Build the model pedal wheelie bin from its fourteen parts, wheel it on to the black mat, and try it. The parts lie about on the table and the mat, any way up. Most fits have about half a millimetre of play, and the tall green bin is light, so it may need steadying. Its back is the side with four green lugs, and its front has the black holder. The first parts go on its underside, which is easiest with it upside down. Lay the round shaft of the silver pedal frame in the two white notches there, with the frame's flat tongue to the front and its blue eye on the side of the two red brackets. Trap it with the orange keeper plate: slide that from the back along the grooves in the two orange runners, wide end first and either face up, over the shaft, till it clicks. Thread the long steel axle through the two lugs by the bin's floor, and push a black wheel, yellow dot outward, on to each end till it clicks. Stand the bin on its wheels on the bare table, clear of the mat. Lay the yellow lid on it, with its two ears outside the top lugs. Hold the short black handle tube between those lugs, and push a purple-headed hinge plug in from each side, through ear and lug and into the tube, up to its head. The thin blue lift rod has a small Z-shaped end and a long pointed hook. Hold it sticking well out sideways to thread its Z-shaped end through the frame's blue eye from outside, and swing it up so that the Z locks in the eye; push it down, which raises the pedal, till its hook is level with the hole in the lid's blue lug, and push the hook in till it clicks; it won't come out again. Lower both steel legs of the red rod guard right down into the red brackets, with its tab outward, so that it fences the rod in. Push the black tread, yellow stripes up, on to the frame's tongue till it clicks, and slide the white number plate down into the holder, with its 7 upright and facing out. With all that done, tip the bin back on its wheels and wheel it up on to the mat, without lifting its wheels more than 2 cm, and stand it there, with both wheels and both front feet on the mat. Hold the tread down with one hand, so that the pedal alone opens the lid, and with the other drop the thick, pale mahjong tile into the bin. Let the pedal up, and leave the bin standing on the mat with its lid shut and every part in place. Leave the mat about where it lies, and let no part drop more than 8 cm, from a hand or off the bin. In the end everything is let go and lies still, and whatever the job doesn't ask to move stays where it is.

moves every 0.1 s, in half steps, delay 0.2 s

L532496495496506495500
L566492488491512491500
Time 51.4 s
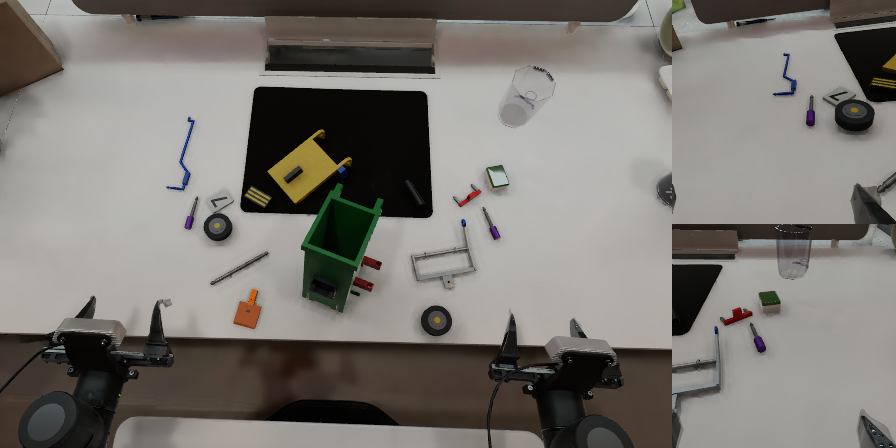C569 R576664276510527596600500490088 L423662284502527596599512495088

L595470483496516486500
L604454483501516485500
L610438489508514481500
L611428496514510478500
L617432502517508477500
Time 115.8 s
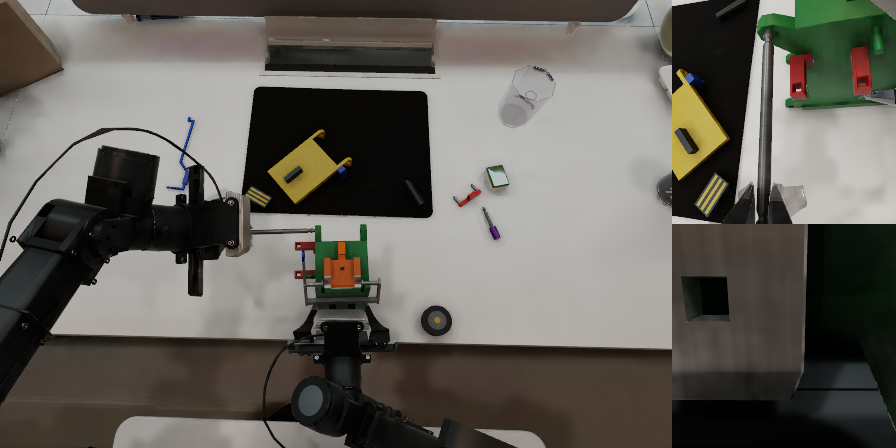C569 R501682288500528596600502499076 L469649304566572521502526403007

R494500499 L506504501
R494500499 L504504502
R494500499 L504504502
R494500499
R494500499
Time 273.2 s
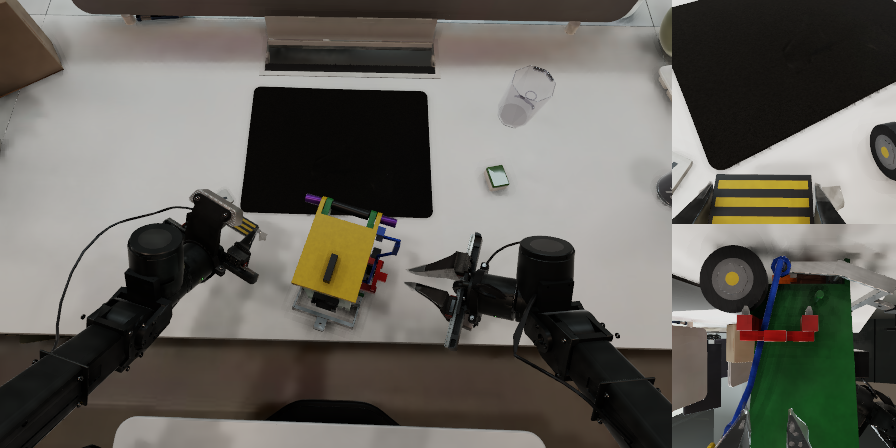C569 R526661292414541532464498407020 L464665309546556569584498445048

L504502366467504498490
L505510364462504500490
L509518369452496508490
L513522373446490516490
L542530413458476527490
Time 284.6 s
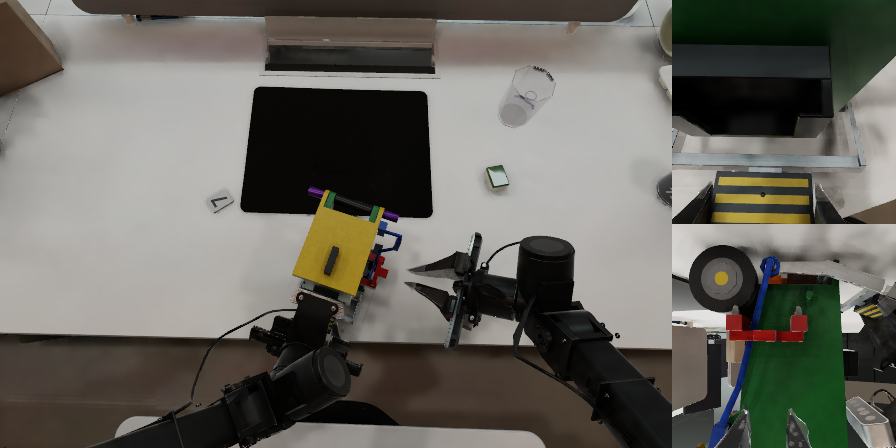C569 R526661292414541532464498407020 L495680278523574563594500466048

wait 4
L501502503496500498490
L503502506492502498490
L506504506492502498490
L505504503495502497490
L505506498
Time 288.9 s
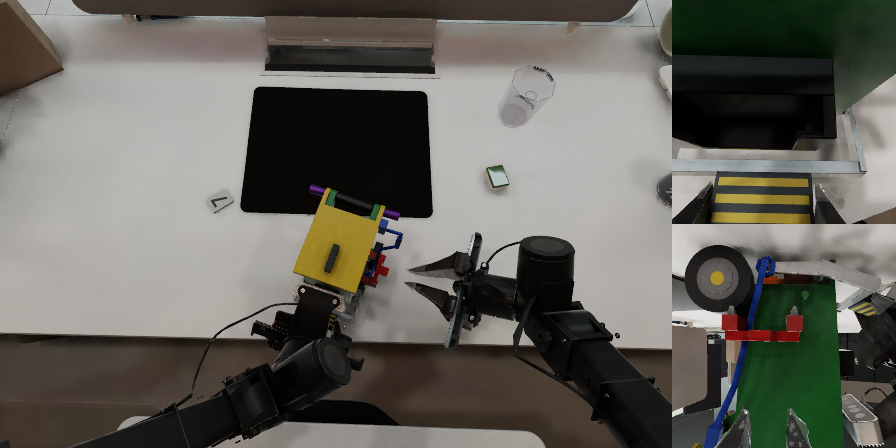C569 R526661292414541532464498407020 L496680279524576561594498466048

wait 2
L500500500500500500514
L500500500500500500506
hold
L496502498
L496502498
L496502498
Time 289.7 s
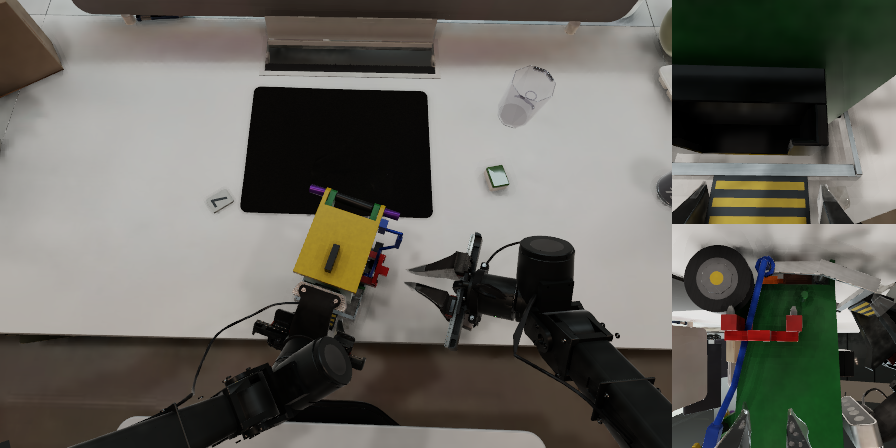C569 R526661292414541532464498407020 L497680279525575561594497466054

L496502498
L490484485
L485466474
L472456471498500504500
L459460476495502509500
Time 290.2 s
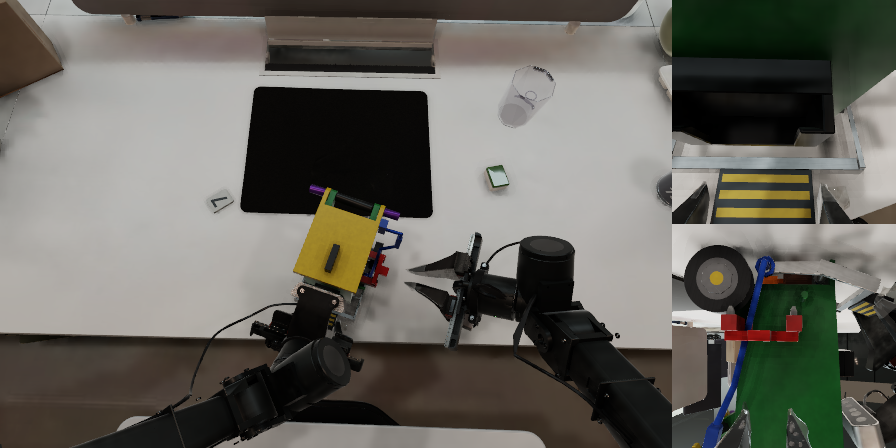C569 R526661292414541532464498407020 L496677277525576560594497465054

L426470490491508518500
L400480501484516525500
L376498504476526532500
L368510497469536533500
L378516503465548527500
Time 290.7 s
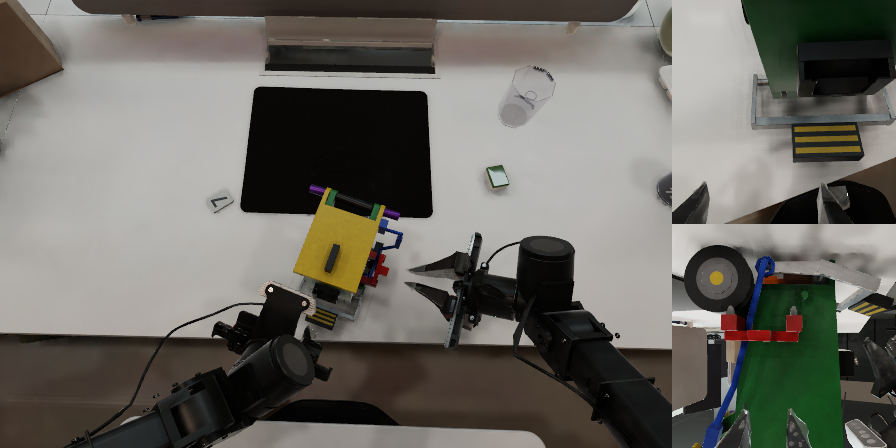C569 R526661292414541532464498407020 L478670276519583552591505458054

L393516513464556521500
L423504554471556507500
L447494590480554499500
L465494615490544493500
L474496620498534492500
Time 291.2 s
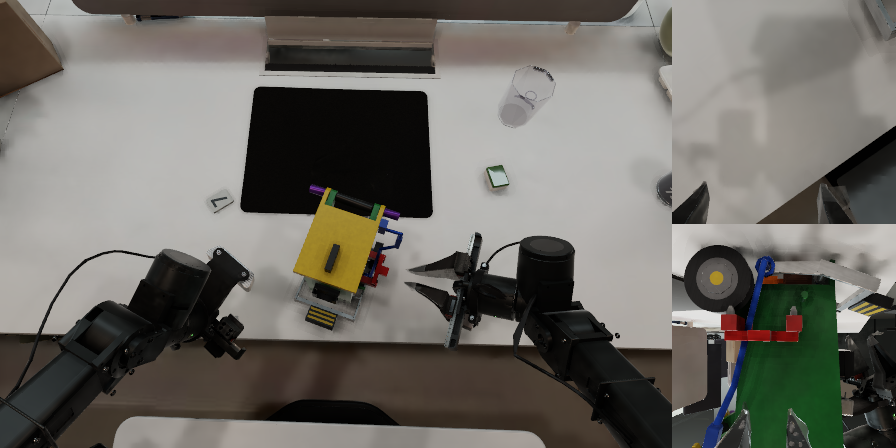C569 R526661292414541532464498407020 L454671286520595523572502431053

L476504621499526493500
L476510621501520494500
L475520609503514495500
L477524601502512496500
L483522582502510496500
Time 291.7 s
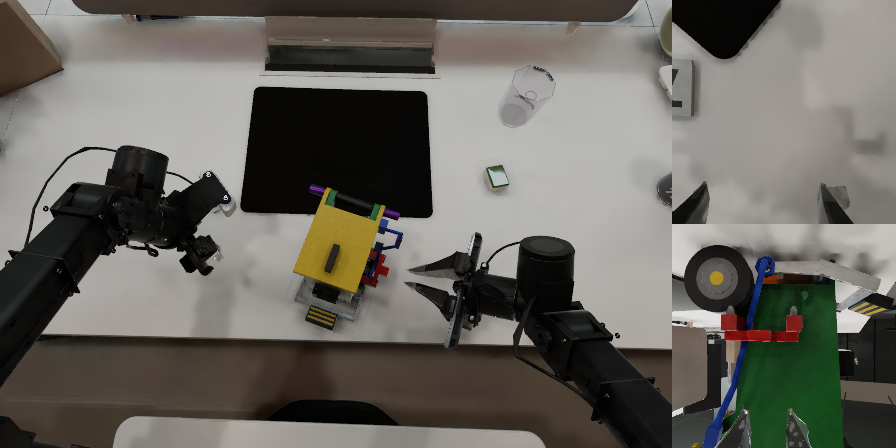C569 R526661292414541532464498407020 L446673316526595519559500419053

L488522564500506496500
L493516539500504496500
L497512528
L502502513
L505500503
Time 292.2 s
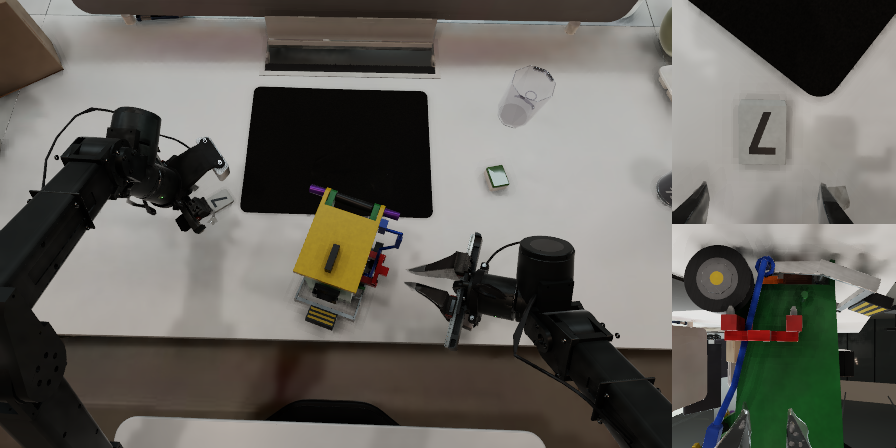C569 R526661292414541532464498407020 L442679331527594519556501417053

L505498498
L505498498
L505498498
L505498496
L504498497
hold
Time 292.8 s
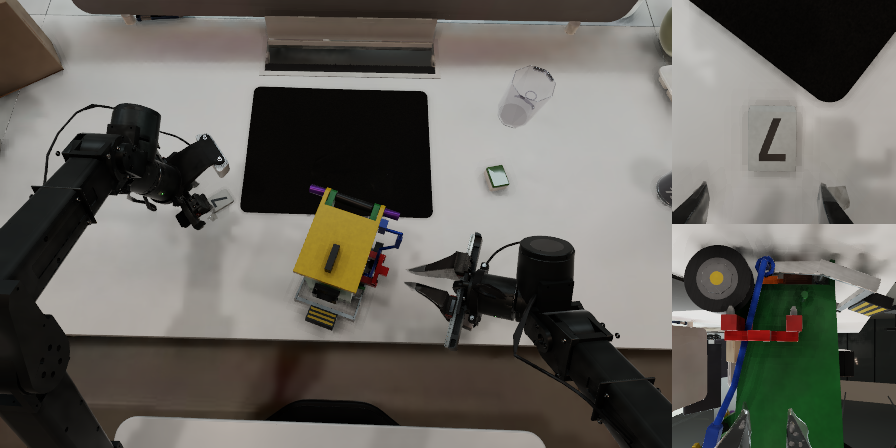C569 R526661292414541532464498407020 L443679332528594519556500417053

hold
hold
hold
L503516504
L506530506
L506532506
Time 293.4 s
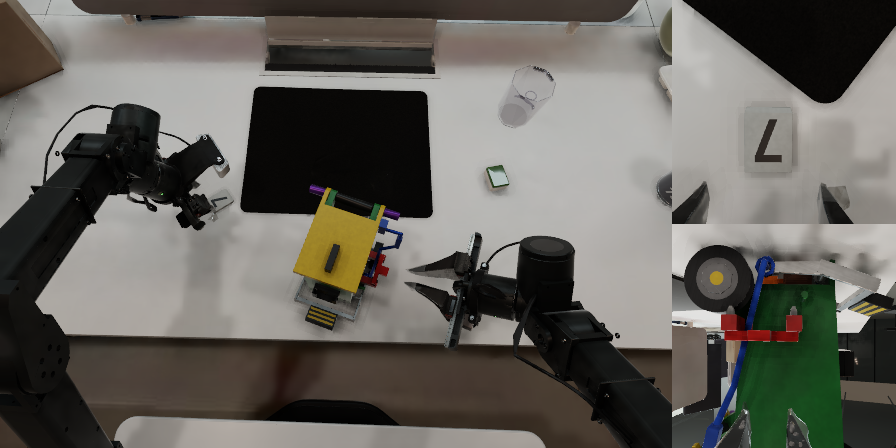C569 R526661292414541532464498407020 L443679332529594519556500417053

L508528506
L508522506
L509522505
L507520504
L504514505
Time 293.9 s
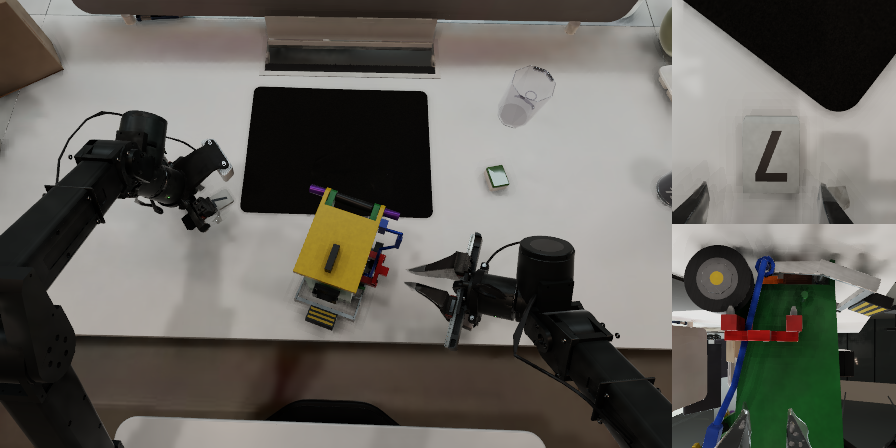C569 R526661292414541532464498407020 L444685333529594519555499417053

L505514503
L505516503
L505518503
L504512502499498502460
L504506502499498502460
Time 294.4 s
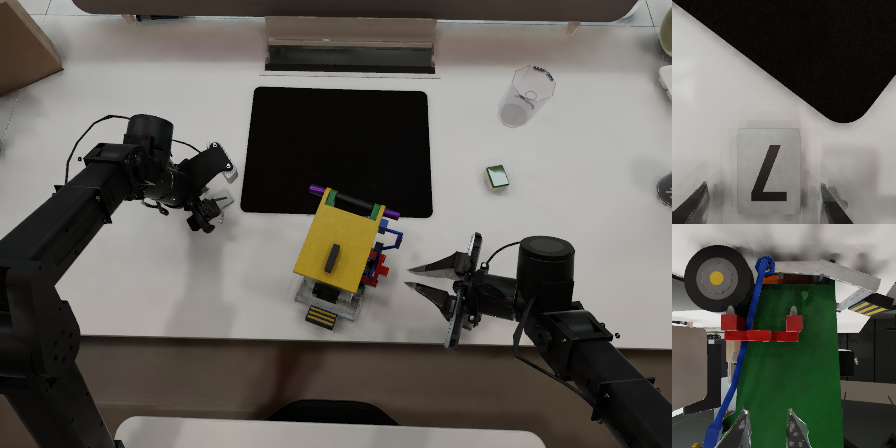C569 R526661292414541532464498407020 L445688333529594519555499417053

L503506499499498502460
L501506498498498504469
L499506497498498504469
L499506497499498502469
L499506497
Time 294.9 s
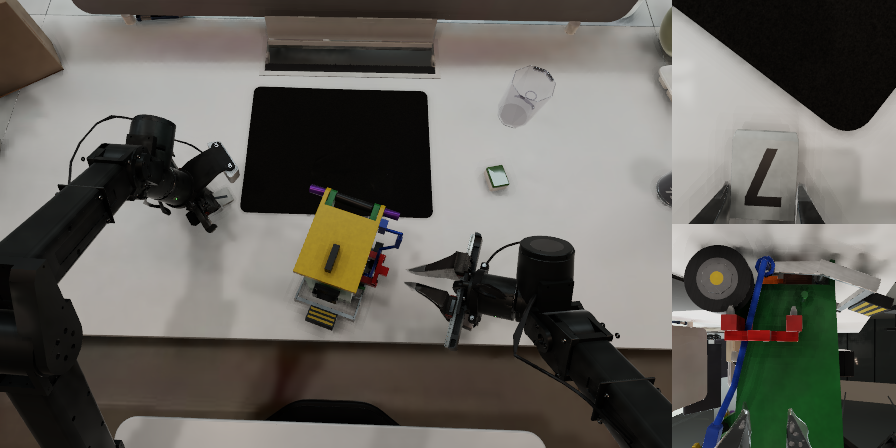C569 R526661292414541532464498407020 L445688334529594519556500417032

L499506497
L498504499
L498504499
L498504499
L498504499
L498504499
L499504497
L499504497
L498504499
L498504499
L499504497
hold
L496476498499502502490
L495450497501504503490
L477416492504512505490
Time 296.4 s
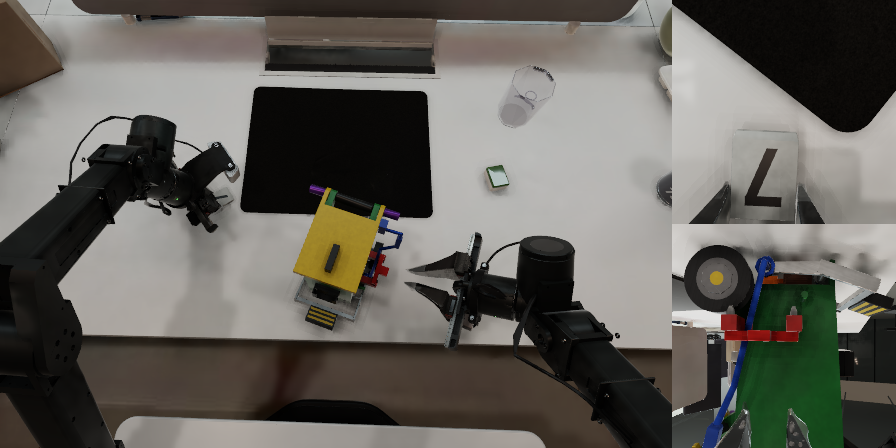C569 R526661292414541532464498407020 L445688334528594519556500417031

L460388494512518504490
L451370481518530512490
L453366466521540520490
L476372451522550527490
L493380446522554530490
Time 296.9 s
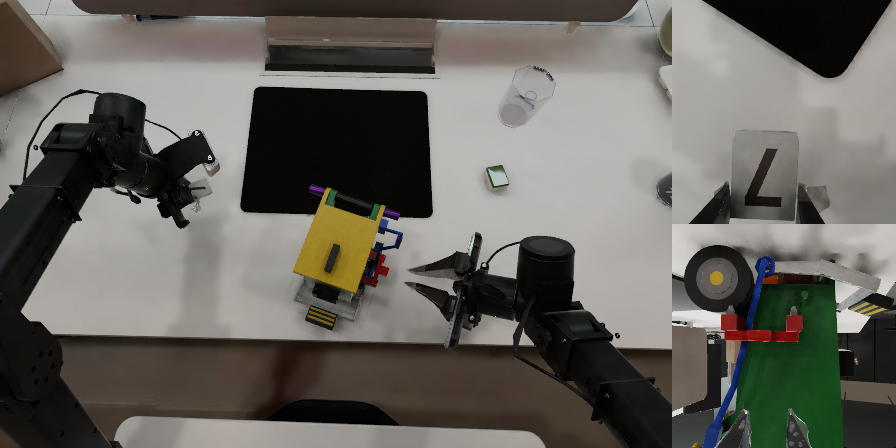C569 R526661292414541532464498407020 L437667330522595521542510410031

L511398442523554533490
L520408442522552535490
L528422444522552535490
L528430447522550535490
L529438450524550536490
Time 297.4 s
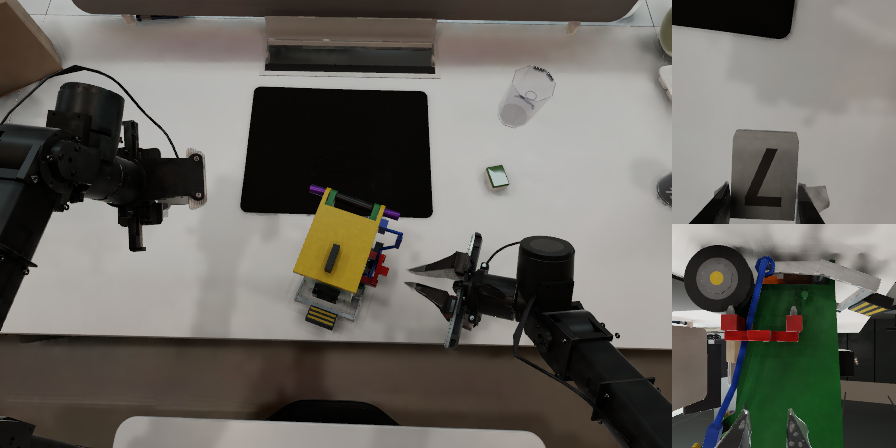C569 R526661292414541532464498407020 L438646317507595531498531405031

L533440452526548537490
L537444456527548535490
L540446460529546534490
L540450463532546533490
L544452465534544534490
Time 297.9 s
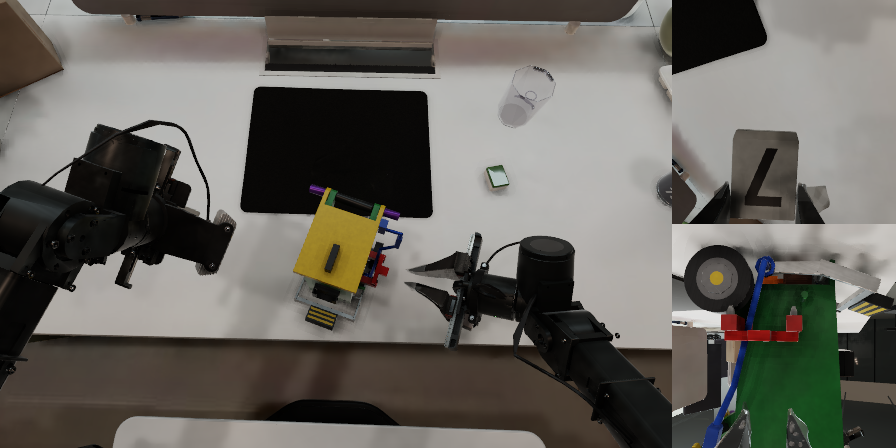C569 R526661292414541532464498407020 L446635305496588547452539422031

L547456466536544531490
L550458466537544529490
L556462467540544526490
L561466467541542524490
L569474464542542523490
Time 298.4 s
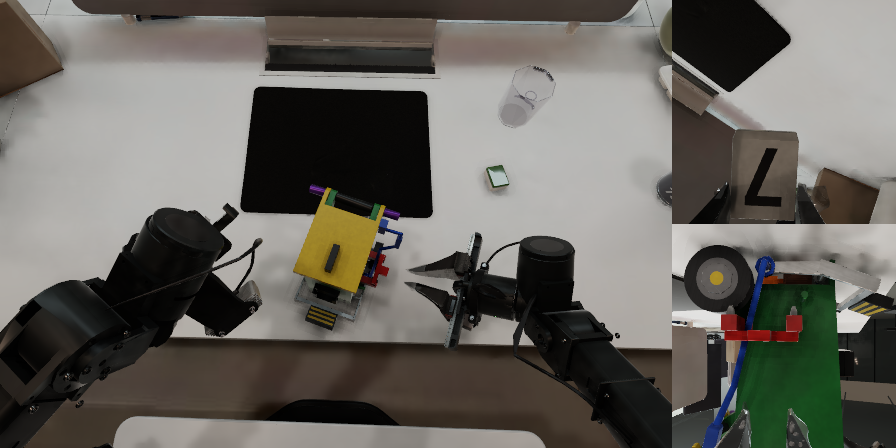C569 R526661292414541532464498407020 L457629295497572569418538457031

L574478460545542522490
L583494456544542519490
L588504454545542517490
L590526460539540516490
L586540467534538516490
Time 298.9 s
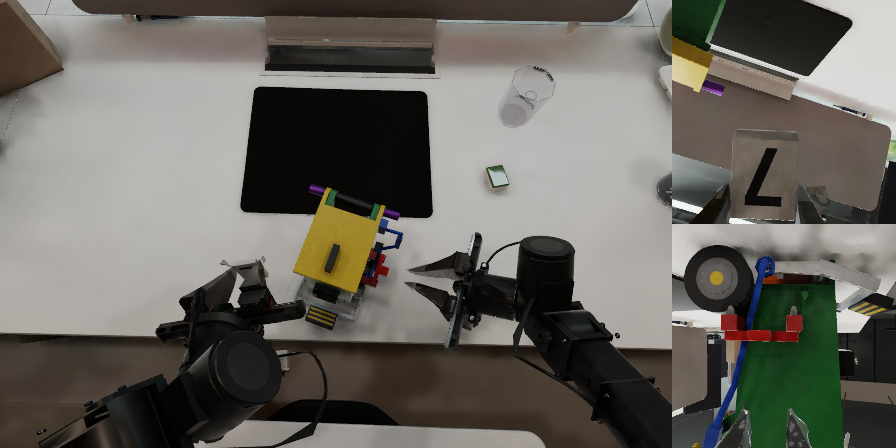C569 R526661292414541532464498407020 L475631285514549586403526501031

L573550482528532515490
L562554495522528514490
L546546507515522510490
L537542511511520508490
L529530518509516505490
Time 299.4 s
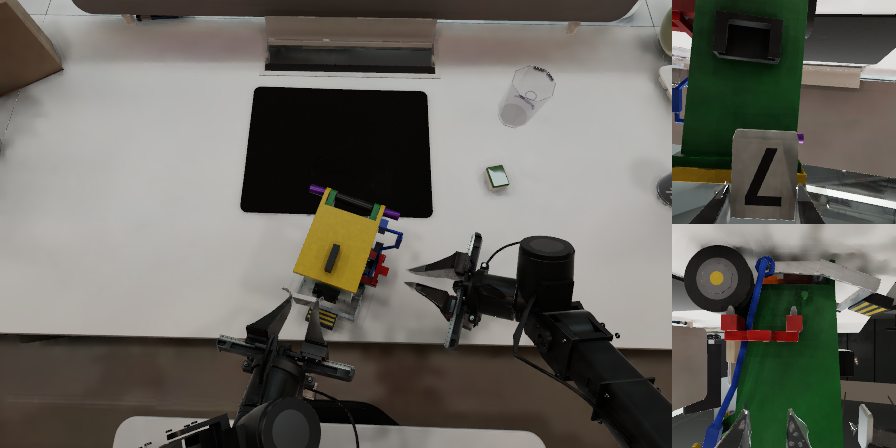C569 R526661292414541532464498407020 L490648280529537588404506528031

L523522521507512504490
L522504527504508500490
L521494532504506497490
L516486525503504495490
L514482512504504493490
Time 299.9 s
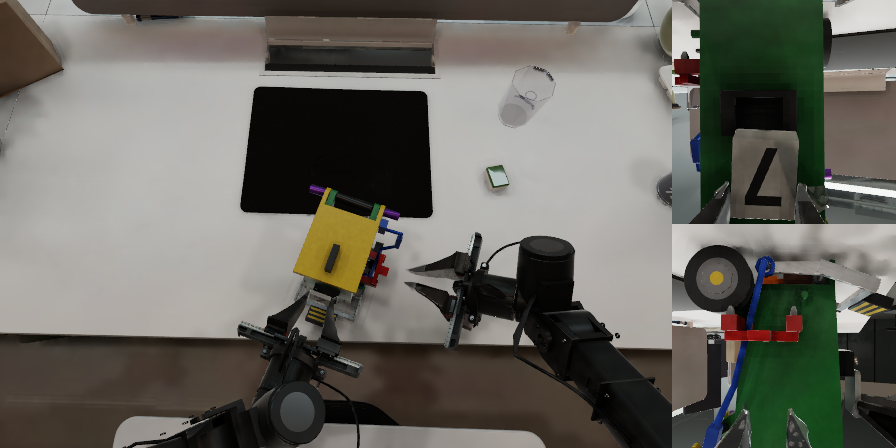C569 R526661292414541532464498407020 L493656285532537587407498536031

L511482506502502492490
L509482505501502494490
L509482505501502494490
L509484505501502494490
L507486504
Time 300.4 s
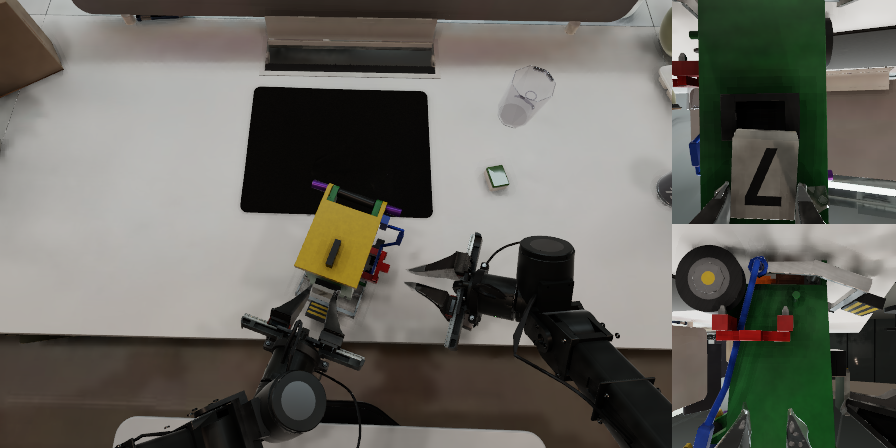C569 R526661292414541532464498407019 L494656286534537587407499536031

L504488502
L502492501
hold
hold
hold
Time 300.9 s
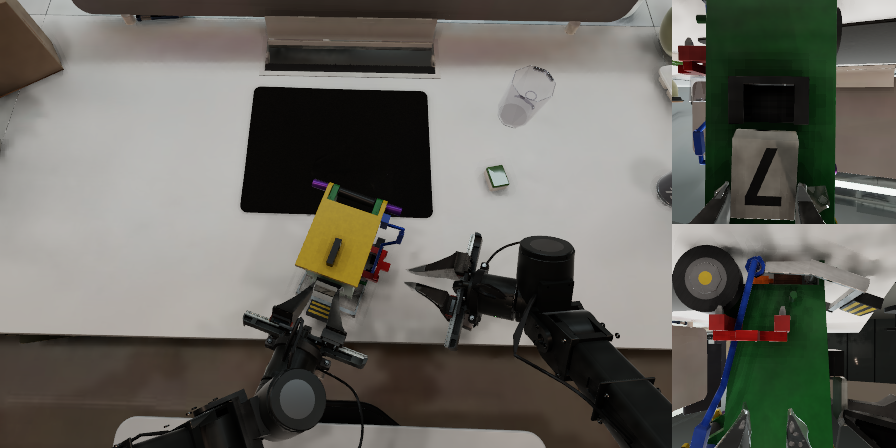C569 R526661292414541532464498407019 L495654286535535587407501537031

L499500502499500497490
L495500504498498495490
L496500503
L497504501
L498508499
L498510499
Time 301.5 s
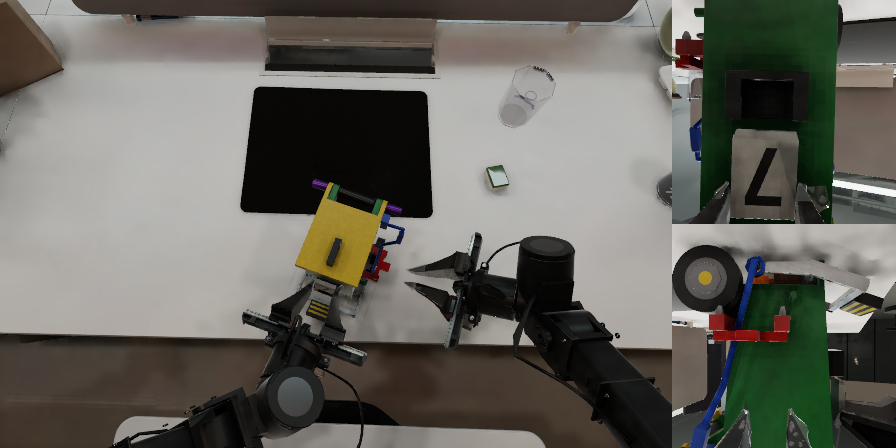C569 R526661292414541532464498407019 L495653287535535587407503536031

L498512499
L498512499
L498514499
L498516499
L498514499
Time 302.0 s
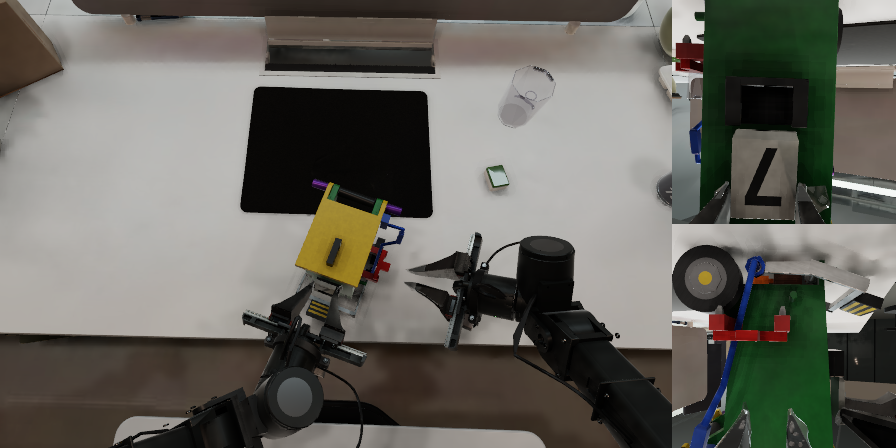C569 R526661292414541532464498407019 L495654287535534587407503536031

L498512499
L498512499
L496512498
L496512498
L496510498
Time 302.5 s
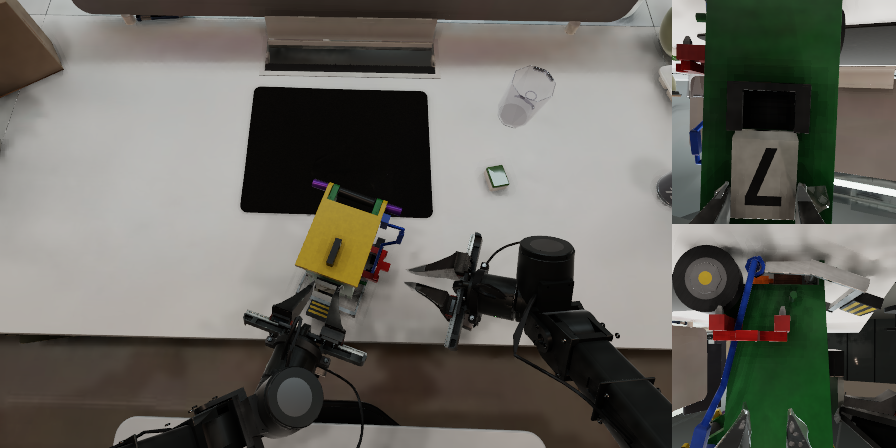C569 R526661292414541532464498407019 L495655287535534587407504536031

L496510498
L498510499
L498510499
L499504497
hold
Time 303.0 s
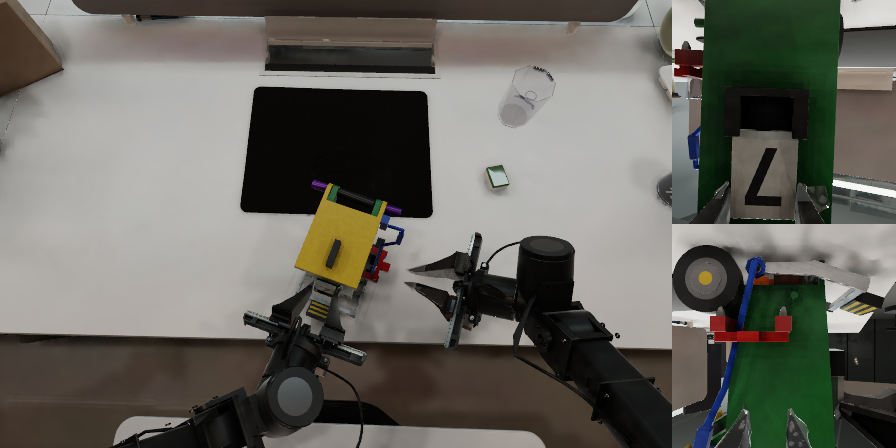C569 R526661292414541532464498407019 L495656287535534587407504536031

hold
hold
hold
hold
L502506501498502499490
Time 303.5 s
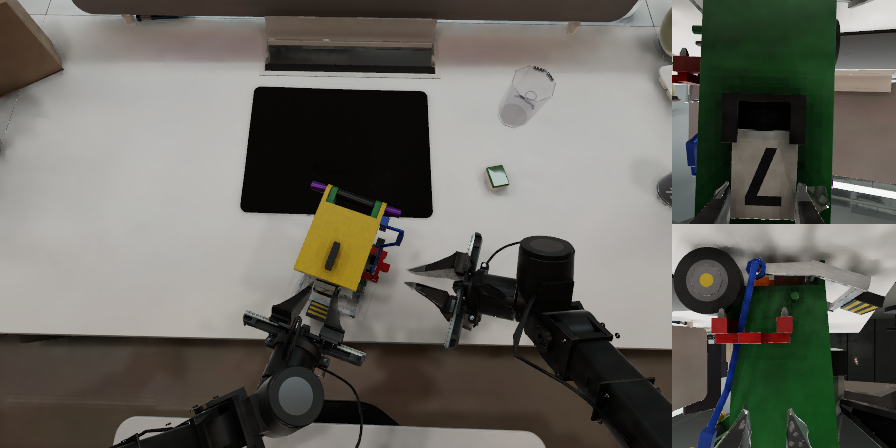C569 R526661292414541532464498407019 L495656287535535587407503536031

L504512502
L506518501497502501490
L506514501
L504510500
L504508500
L504506502
L504506502
